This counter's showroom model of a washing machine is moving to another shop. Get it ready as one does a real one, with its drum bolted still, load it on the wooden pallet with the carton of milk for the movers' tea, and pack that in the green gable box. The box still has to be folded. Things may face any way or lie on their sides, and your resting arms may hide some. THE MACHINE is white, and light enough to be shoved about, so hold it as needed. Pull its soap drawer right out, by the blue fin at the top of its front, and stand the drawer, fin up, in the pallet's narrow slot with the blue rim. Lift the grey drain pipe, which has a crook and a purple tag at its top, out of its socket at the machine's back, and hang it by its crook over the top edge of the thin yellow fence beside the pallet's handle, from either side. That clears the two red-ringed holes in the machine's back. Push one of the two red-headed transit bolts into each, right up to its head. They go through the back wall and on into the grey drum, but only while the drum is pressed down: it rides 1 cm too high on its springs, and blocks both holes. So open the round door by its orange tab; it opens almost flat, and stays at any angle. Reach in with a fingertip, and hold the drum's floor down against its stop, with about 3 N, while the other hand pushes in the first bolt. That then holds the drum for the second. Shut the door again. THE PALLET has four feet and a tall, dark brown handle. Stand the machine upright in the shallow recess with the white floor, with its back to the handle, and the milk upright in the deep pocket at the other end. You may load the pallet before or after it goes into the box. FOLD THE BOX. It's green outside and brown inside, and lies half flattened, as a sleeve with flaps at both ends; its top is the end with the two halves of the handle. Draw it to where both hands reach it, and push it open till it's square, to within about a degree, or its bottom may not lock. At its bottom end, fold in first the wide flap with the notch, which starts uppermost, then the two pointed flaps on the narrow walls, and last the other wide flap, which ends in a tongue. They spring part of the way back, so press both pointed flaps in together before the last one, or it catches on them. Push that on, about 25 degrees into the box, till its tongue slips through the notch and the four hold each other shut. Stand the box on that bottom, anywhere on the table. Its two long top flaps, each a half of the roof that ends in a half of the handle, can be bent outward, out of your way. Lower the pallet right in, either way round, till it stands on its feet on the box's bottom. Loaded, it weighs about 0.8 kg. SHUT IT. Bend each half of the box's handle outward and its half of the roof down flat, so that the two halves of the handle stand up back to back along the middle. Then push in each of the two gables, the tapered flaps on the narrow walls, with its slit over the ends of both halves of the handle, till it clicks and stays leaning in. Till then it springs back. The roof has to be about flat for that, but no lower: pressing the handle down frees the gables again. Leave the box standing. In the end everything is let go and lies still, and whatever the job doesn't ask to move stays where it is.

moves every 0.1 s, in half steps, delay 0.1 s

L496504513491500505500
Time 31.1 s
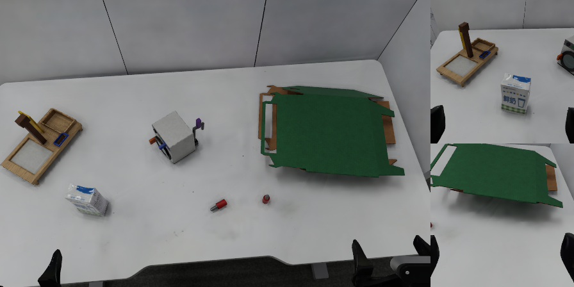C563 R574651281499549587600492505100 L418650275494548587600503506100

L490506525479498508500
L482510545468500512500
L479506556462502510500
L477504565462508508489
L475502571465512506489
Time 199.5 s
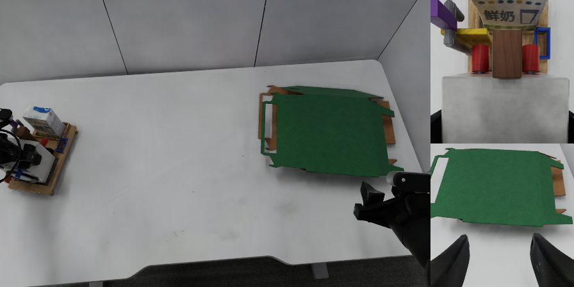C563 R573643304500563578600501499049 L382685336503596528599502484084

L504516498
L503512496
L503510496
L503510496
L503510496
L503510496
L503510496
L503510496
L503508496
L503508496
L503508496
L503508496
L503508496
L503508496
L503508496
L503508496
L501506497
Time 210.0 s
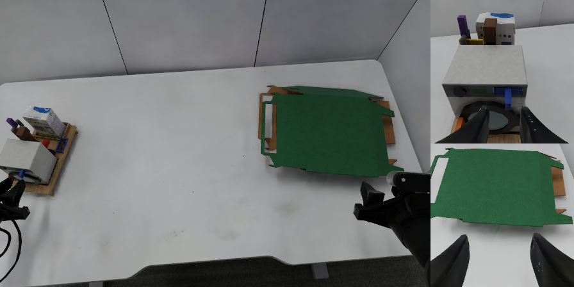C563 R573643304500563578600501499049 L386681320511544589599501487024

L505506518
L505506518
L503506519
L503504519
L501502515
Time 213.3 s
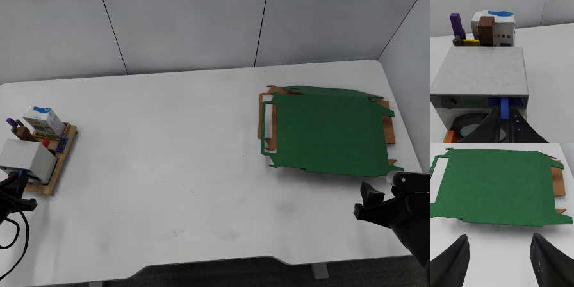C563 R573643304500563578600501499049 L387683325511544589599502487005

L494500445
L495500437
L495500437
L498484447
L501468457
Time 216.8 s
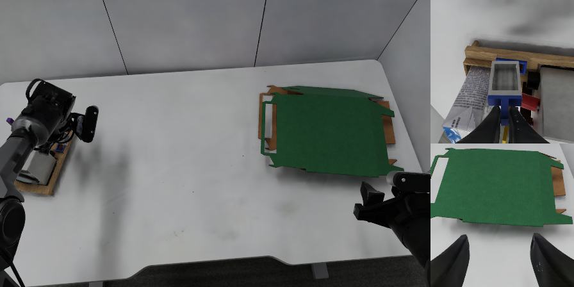C563 R573643304500563578600501499049 L399680351458589519484513402005

L475506504483506502495
L484506499489502501495
L487506496
L489504496
L489504496
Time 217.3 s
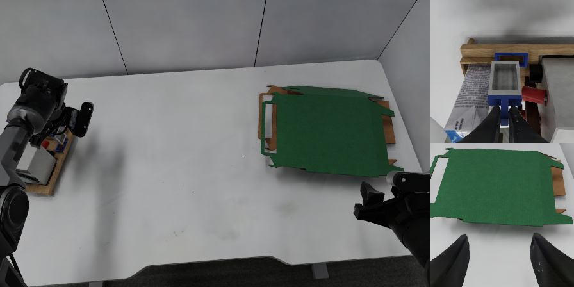C563 R573643304500563578600501499049 L397681353460591514479506402005

L489504496
L489504496
L488504495
L488504495
L488504495
L488504495
L488504495
L489504496
L493502499
L496500500
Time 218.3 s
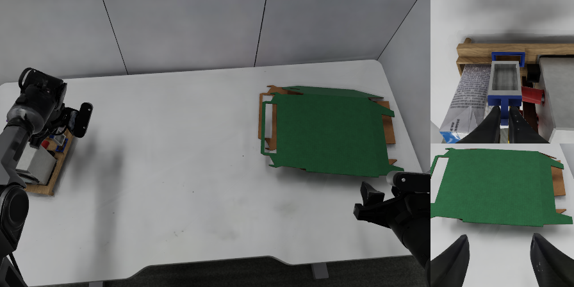C563 R573643304500563578600501499049 L396681352460591512480504402005

L496498502
L496498502
L496498502
L496498500
L496498500
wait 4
L492514502496498500495
L489526501493494499495
L491526500493494499495
L496526500495496498495
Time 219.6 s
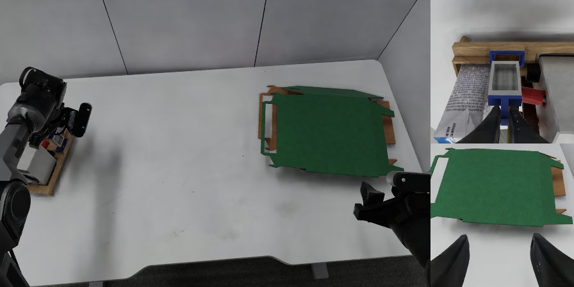C563 R573643304500563578600501499049 L394684353459591508482501402005

L500522500
L503516501
L503516501
L503520501
L503524501
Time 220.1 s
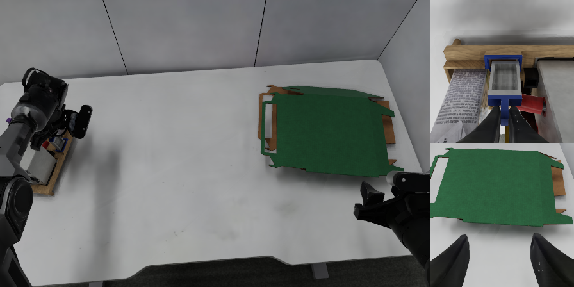C563 R573643304500563578600501499049 L394686353459591507483500402005

L504528498
L503528496
L501526497
L501518497
L501514497
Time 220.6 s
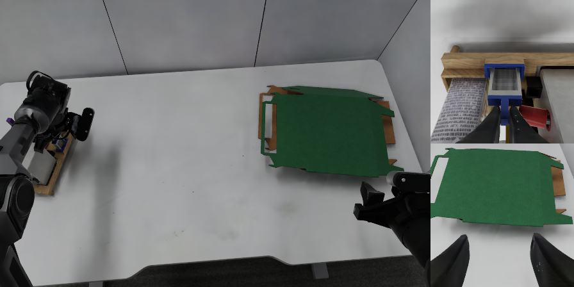C563 R573643304500563578600501499049 L394690353459591507483500402005

L501510497
L501508497
L501508497
L501508497
L501508497
L501508497
L501508497
L501508497
L501506497
hold
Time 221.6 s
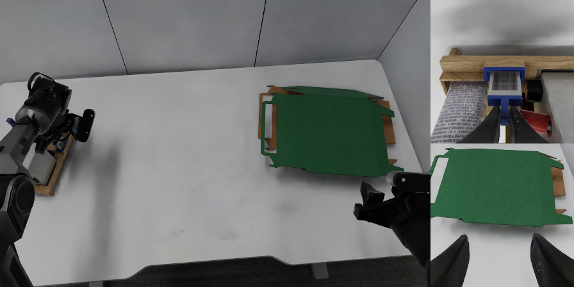C563 R573643304500563578600501499049 L394691353460591507483500401006

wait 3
L499502498500500500514
L501502497500500500510
L501502497500500500506
hold
L502498504
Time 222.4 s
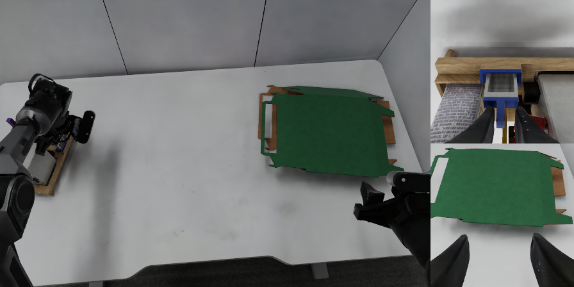C563 R573643304500563578600501499049 L394691352459591506483499401015

L502498504
L510478502504502500500
L521458501506502499500
L536438500513500498500
L555422501517500498500
L590438506524484494500
L616460508531472491500
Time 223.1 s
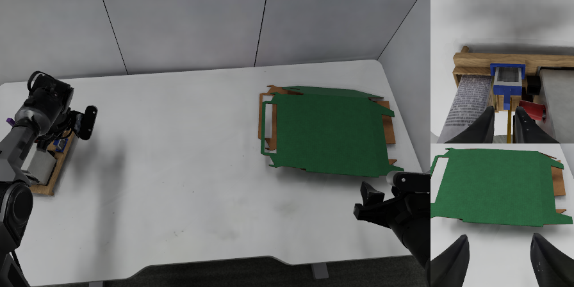C563 R573643304500563578600501499049 L401683352459591513484507401015

L636478512537462488500
L641482512540458486500
L640484510541456484500
L637486509539456480500
L639488508540458477500
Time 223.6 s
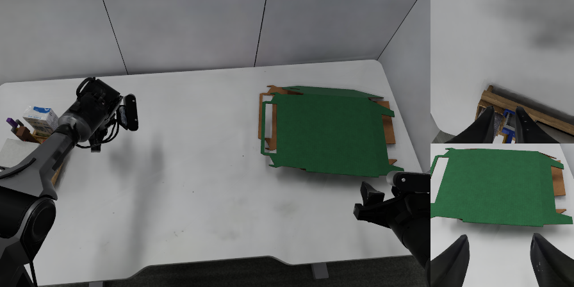C563 R573643304500563578600501499049 L426681354462589523510529405015

L640490510539460476500
L642490506540460473506
L642488506538460469506
L642488502537460468505
L644488501537460463500
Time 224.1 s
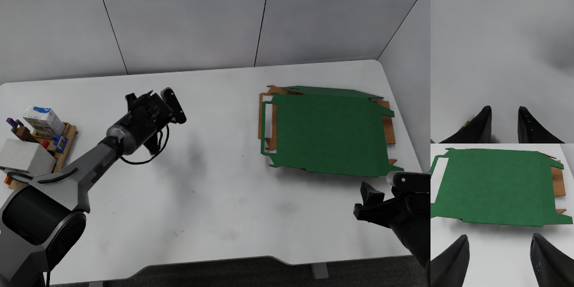C563 R573643304500563578600501499049 L454681354467587535542547422021

L642488497536462461500
L644486496535462458500
L646486495533464454500
L647484493532464452500
L647484488530466449506
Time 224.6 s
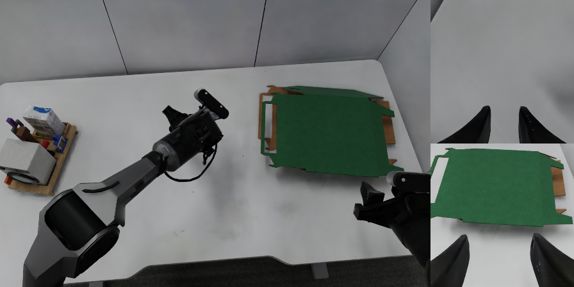C563 R573643304500563578600501499049 L482682353477585547572548450022

L647484486529466447506
L647484481526466444500
L647482479525466443500
L637482478520470443500
L628482478518474444500
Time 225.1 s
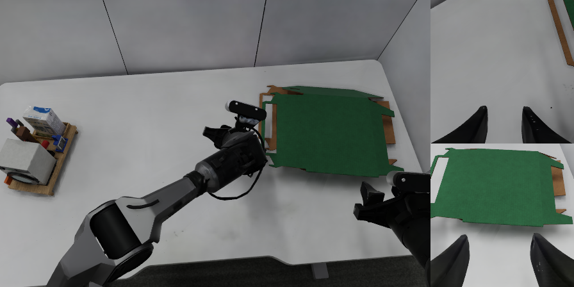C563 R573643304500563578600501499049 L510682349492581558594526478027

L601482482513480455500
L579480487510486463500
L547480492507492478500
L528480497504496487500
L516482501505500493500
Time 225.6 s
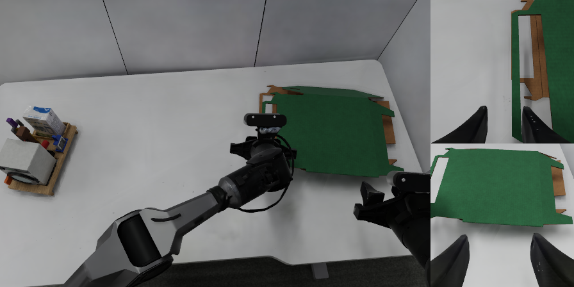C563 R573643304500563578600501499049 L526683346502577563600504492027

L511482499504500495500
L511484499
L512484496
L512484496
L512484496
L512484496
L512484496
L512484496
L510484497
L510484497
L510486497
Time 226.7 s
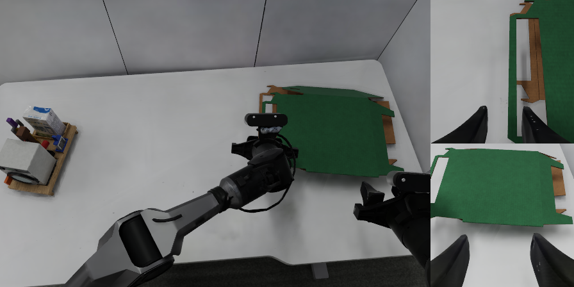C563 R573643304500563578600501499049 L526682346503577564600503493027

L508486498
L508486498
L508488498
L508488498
L508488498
L506488499
L506488499
L506490499
L504490500
L504492498
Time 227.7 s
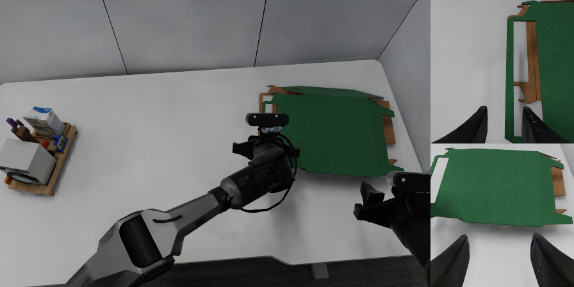C563 R573643304500563578600501499049 L527681346504576565600502492027

L504494498
L504494498
L504494498
L504494498
L504494498
L502496499
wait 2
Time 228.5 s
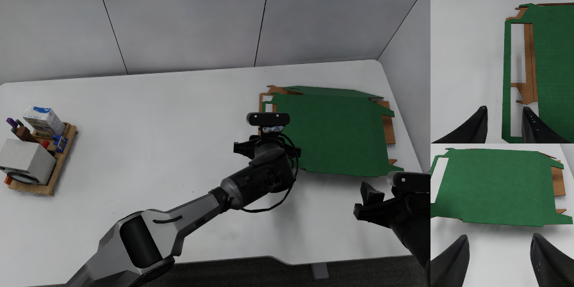C563 R573643304500563578600501499049 L528680346504576565600501492027

hold
L503516514
L505530527499502498500
L503532528
L501532529
L502526530
L505520527
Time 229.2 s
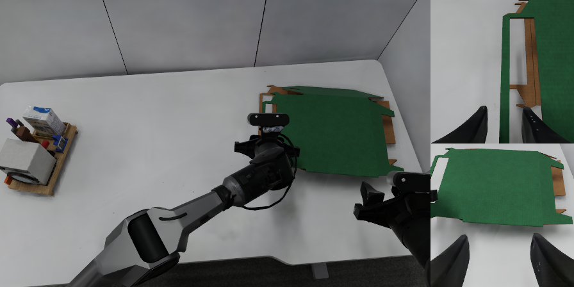C563 R573643304500563578600501499049 L529686349504576565600502492027

L504514521
L505512518
L505510518
L503510519
L502512517
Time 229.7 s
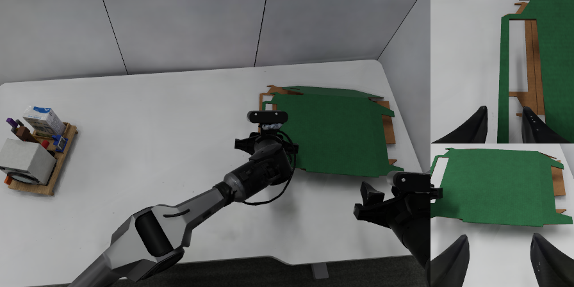C563 R573643304500563578600501499049 L529689353504576565600502491027

L499514516
L498510514
L498504510
L499500507
L499498507
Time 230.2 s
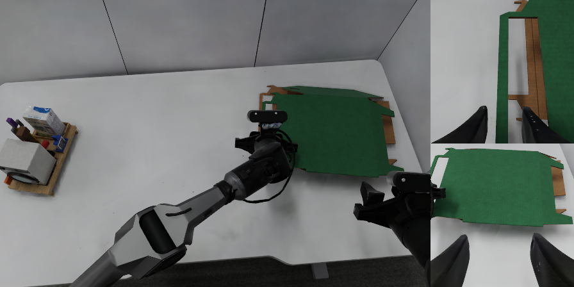C563 R573643304500563578600501499049 L529692354504576565600502491027

L499498507
L498498505
L498500505
L498502505
L497500504
L497500504
L498500505
L498500505
L498500505
L497500504
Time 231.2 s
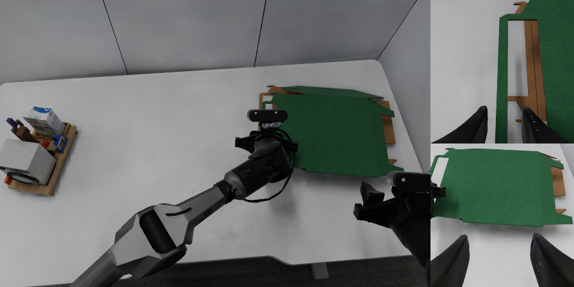C563 R573643304500563578600501499049 L530691355505576565600501491027

L496502505499500498473
L496502505499500498473
L497502504499500498487
L498498505499500498492
L498496505499500498492
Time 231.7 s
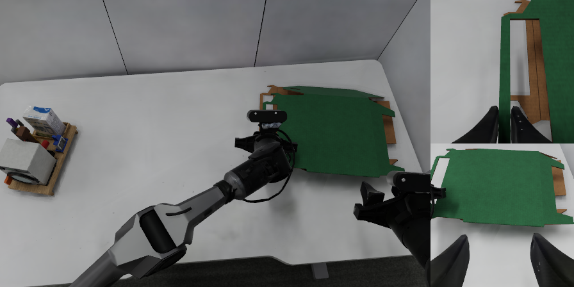C563 R573643304500563578600501499049 L529692355505576565600502491009

L497496504501500497492
L497496504
L497496504
L497494504
L497492504
L498492505
L497492504
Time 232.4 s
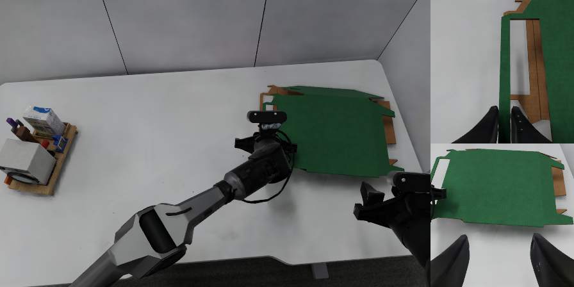C563 R573643304500563578600501499049 L529693355505576565600501491009

L497492504
L497492504
L497492504
L497492504
L497492504
L498492505
L498492505
L497492504
L485492510499504498492
L474492515499508498492
L462494522502512499492
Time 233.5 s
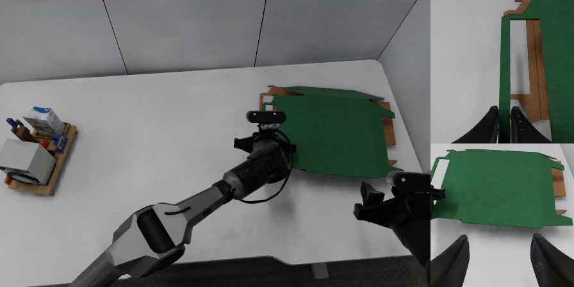C563 R573643304500563578600501499049 L529693355506576564599501490009

L449494528502514499492
L439494533502518499492
L431494537502520499492
L417494544502524499492
L410494548501528497492
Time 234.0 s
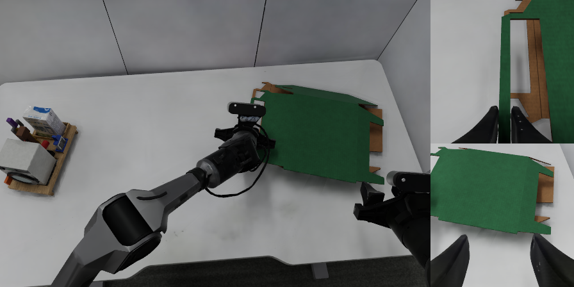C563 R573643304500563578600501499049 L517693360513576563597502477009

L406492548501528497492
L407492547501528497492
L417492540503526496492
L425492534503524496492
L431492528503522496492
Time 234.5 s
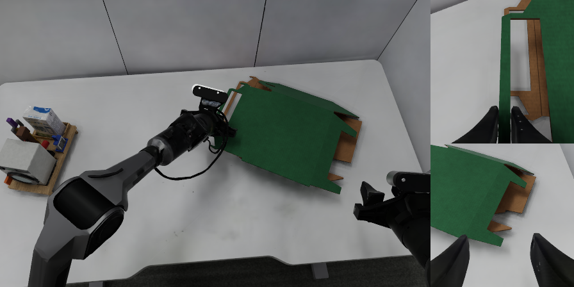C563 R573643304500563578600501499049 L498693369525577559591502459009

L435492526503520496492
L436490524504520498492
L435490522502520499492
L429490518502520499492
L422490515502520499492
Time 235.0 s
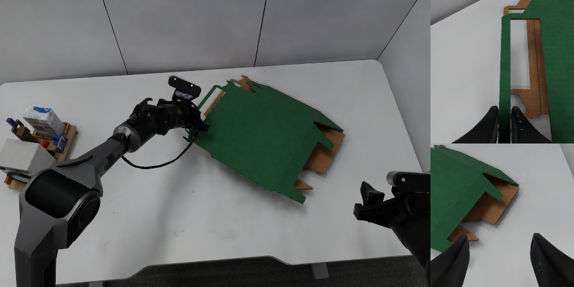C563 R573643304500563578600501499049 L485694374534577554584501445009

L412492509502520499492
L405492503501522497492
L397494496501520497492
L394494491501520497492
L393494483501518497492
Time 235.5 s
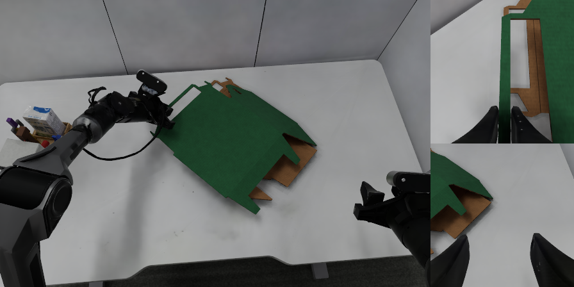C563 R573643304500563578600501499049 L463693376543576548574501433009

L394492477501518497492
L404492475501516497492
L412490473501514497492
L435490477501510497492
L452492480501508497492
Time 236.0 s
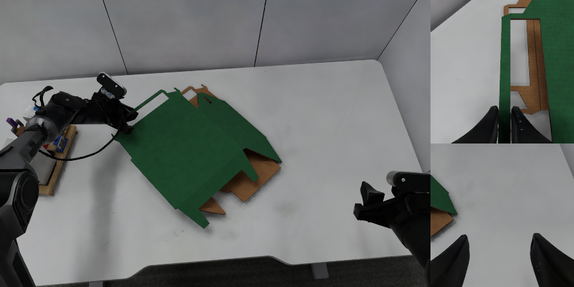C563 R573643304500563578600501499049 L443693373546576545569501427009

L478492487
L493492490
L502490495
L504490495
L504492495
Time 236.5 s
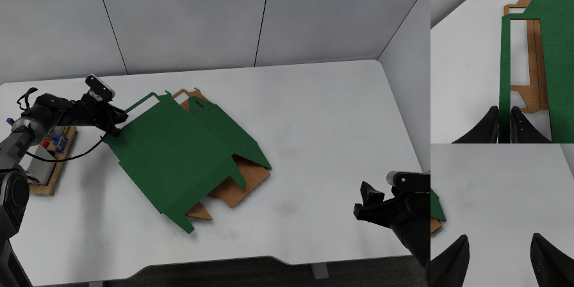C563 R573643304500563578600501499049 L438693371547576544567502426009

L504492495
L504490495
L504490495
L504492495
L504492494
L504490494
L504490495
L504492495
R491510518489492496500 L504492495
R483522533481482494500 L504492495
R473532552473472491500 L504492495
R463534564469464491500 L504492495
R459536575470460493509 L503494496
R458538577472458494509 L501494497
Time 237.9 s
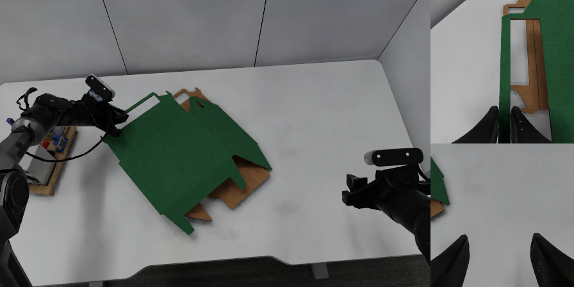C563 R567651315491578562598497518054 L439693371548576544566501425009

R458542580476454497512 L502496499
R457542583479454497508
R456544585482452500511
R455544588486452503508
R451544590490450507511
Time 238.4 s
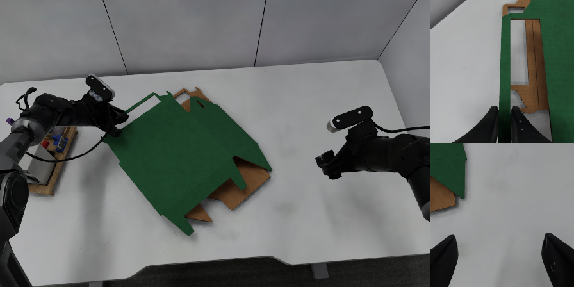C563 R559663332476588541587501549072 L439692370549576544566501425009

R451546592491448509508
R450548595497448513511
R448550596501448515508
R448550596508450516512
R448550596512452519509
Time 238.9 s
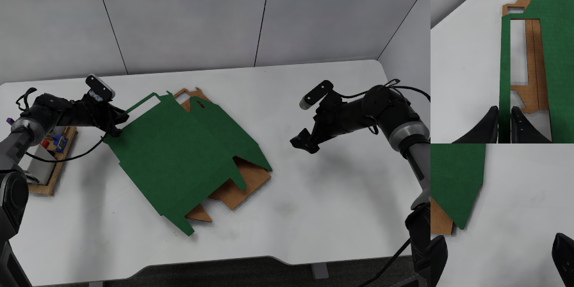C563 R549676354457586527565508576090 L439692370549576544566501425009

R448548596517454520509
R446548597520456521506
R449544589523460522500
R451540581523464522500
R461526560521472519500
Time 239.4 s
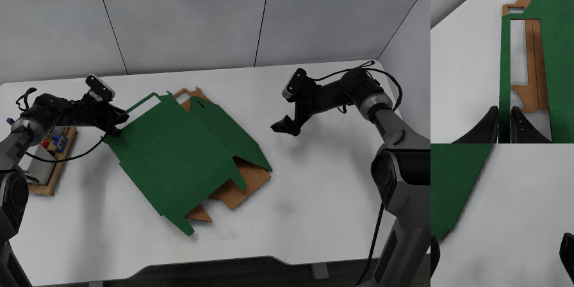C563 R539690374439576522540505592098 L439692370549576544566501425009

R471514544517478516500
R480500523510486511500
R488490508505492506500
R494484501503496505500
R495484498
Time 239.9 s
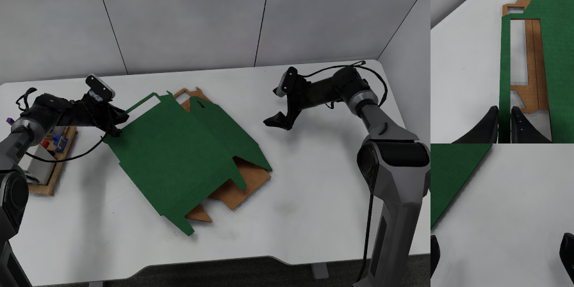C563 R536694379434572522532501595098 L439692370549576544566501425009

R495484498
R496484497
R496484497
R496484497
R496486497
R496486497
R496486497
R496484497
R496484497
R497486499
R497486499
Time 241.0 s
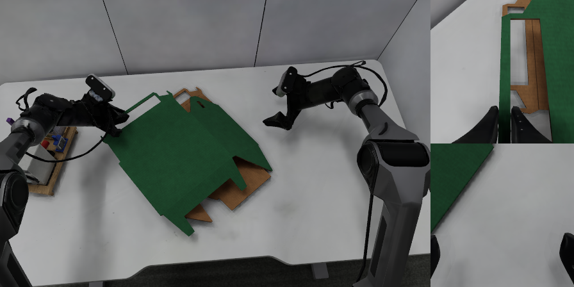C563 R536694379433571522532501595098 L439692370549576544566501425009

R497486499
R499488498
R497488499
R497488499
R499488498
R499488498
R499488498
R499488498
R483502502
R469518505
R459532507
R454540510
R467530510
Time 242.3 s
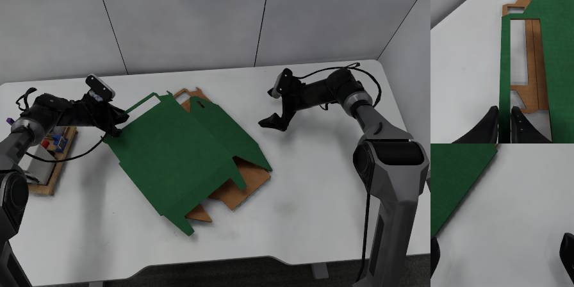C563 R532696379432570521531502595098 L439692370549576544566501425009

R472524512
R477518512
R479518511
R480518510
R484514508
